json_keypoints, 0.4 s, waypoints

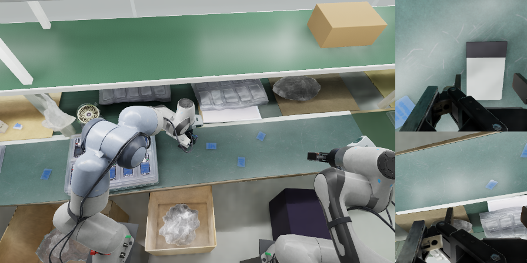R 345 -444 399, 47 0 -88, -1 100 0, 88. L 555 126 27, -3 1 -100, 45 89 0, 70. Camera -99 19 1221, 52 3 -85, 11 -99 3
{"right": {"points": [287.8, -444.6, 504.5, 345.3, -498.3, 399.1, 344.2, -390.3, 398.7]}, "left": {"points": [558.1, 124.4, 147.4, 575.1, 165.8, 27.4, 534.4, 85.6, 27.6]}}

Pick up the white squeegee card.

{"left": {"points": [561.1, 123.0, 120.5, 580.7, 162.9, 0.6, 540.0, 84.1, 0.5]}}
